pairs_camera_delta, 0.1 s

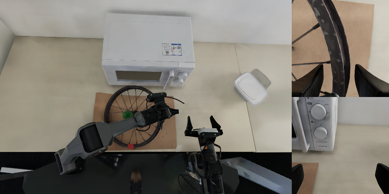R 253 102 829, -3 -80 60, 100 -1 4, 99. L 69 81 874, 5 13 99, 100 -9 -4, 41. Camera 984, 6 -32 -95

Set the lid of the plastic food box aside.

R: position x=+21 y=-16 z=+3 rotation rx=-8.3 ry=+7.7 rz=+0.2 grip=-8 | L: position x=-5 y=-6 z=-33 rotation rx=+1.4 ry=+2.5 rz=-1.0 grip=+1
